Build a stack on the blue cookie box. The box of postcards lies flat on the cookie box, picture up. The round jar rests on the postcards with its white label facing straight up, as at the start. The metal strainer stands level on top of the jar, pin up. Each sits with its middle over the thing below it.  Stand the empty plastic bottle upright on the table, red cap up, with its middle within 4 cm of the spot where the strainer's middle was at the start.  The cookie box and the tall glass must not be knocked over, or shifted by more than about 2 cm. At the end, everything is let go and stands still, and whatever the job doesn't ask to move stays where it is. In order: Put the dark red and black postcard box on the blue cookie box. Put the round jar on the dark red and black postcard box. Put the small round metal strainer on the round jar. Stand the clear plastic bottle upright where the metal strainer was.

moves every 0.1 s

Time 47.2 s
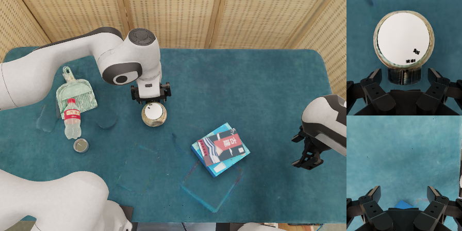C569 R597691290479597485475480405080e567554218 L480712345502599489401501489080e379625289

L501504498
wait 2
L498500499
L498500499
L498500498
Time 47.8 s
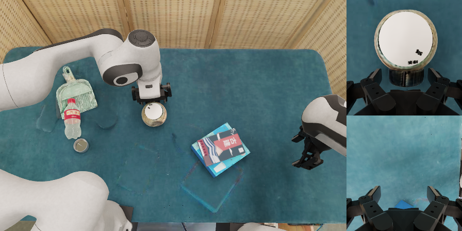C569 R597691290479597485475480405080e567554218 L480713345503599490401502488080e379625289

L498499498
L498499499
L498499500
hold
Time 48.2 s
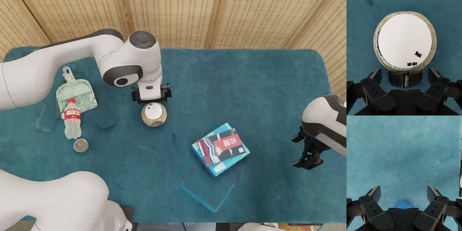C569 R597691290479597485475480405080e567554218 L480713345501600491401500488080e379623289

hold
hold
hold
hold
hold
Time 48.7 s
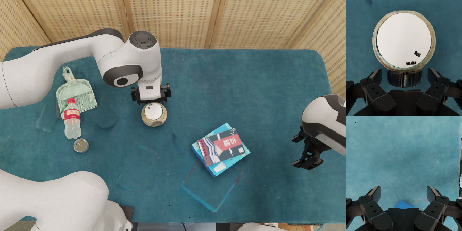C569 R597691290479597485475480405080e567554218 L479713345501600491401500488080e380622289

L501500500499500499460
L501500500499500499460
L501500500499500499460
L501500500499500499464
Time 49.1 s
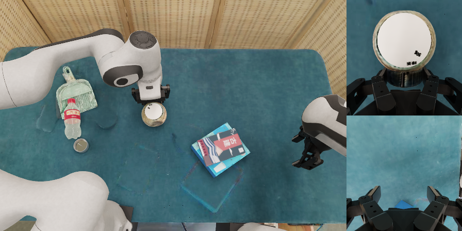C569 R598691290479597485475480405080e567554218 L479713345501600491401500488056e380622289

L501500500499500499473
L501500500499500500475
L502491499499500500475
L502482499499500500475
L513468493
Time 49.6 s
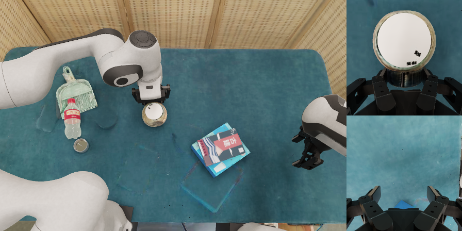C569 R598691290479597485475480405080e567554218 L480712345502600490401501487055e380622289

L523456488
L538451477
L551452467
L560460459501500504490
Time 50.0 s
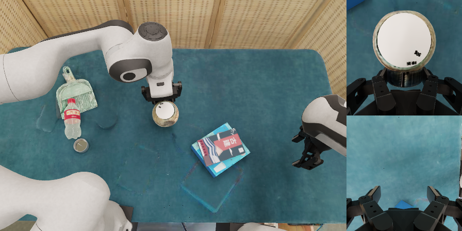C569 R598691290479597485475480405080e567554218 L493699339505599490401504487055e384619293

L564466456501500505490e541471529
L564472456501500505490e547471530
L563475459501500505490
L564479461501500504490
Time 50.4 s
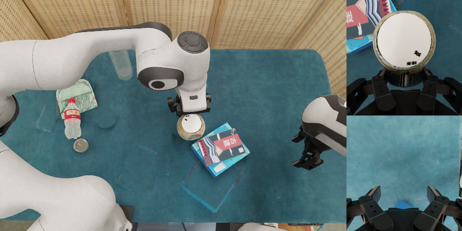C569 R598691290479597485475480405080e567554218 L515693324503599489401502488055e397615302

L566482464502499503490
L564491468502499502490
L561498471
L544509480
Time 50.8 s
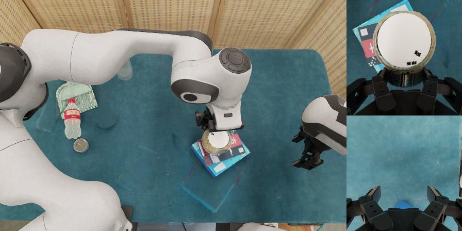C569 R598691290479597485475480405080e567554218 L535691312502599490401501489055e414612310

L529519490e536492509
L513519500e519494504
L502515508
L498508511
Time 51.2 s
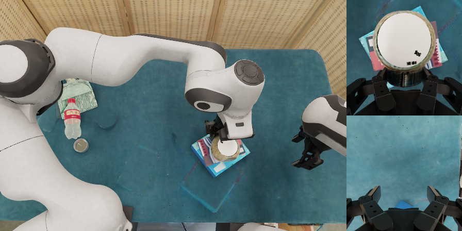C569 R598691290479597485475480405080e567554218 L540697309501599488401500488055e422612313

L498504510
L499501508
L499500507503500500490
L499500507503500500490
L499500507503500500490
L499500507503500500490
L499500507503500500490
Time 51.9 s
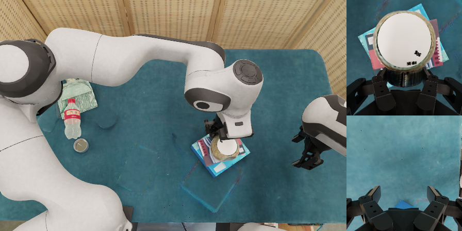C569 R598691290479597485475480405080e567554218 L540698309501599488401500488055e422612313

L499500507
L498500506
L498500505
L498500503
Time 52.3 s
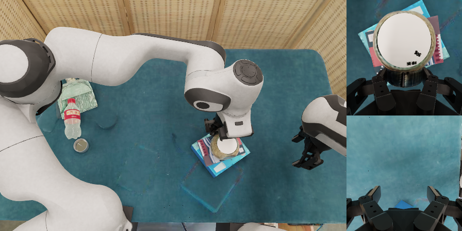C569 R598691290479597485475480405080e567554218 L541698311501600490401500488055e422611313

L498501502
hold
hold
hold
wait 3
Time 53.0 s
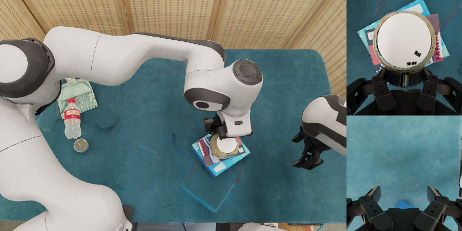C569 R598691290479597485475480405080e567554218 L540698311501600491401500487055e422611313

L499500498500500500525
L499500498500500500525
L500500498500500500525
L500499497499500500517
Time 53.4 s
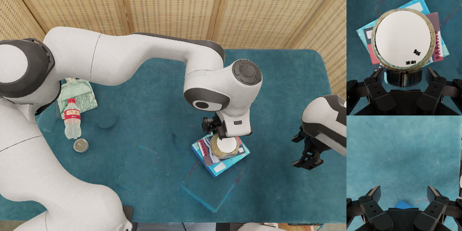C569 R598691290479597485475480405080e567554218 L540698312501600491401500487076e422611313

L501484498499500500508
L501470499
L490451500
L477437501499499501500
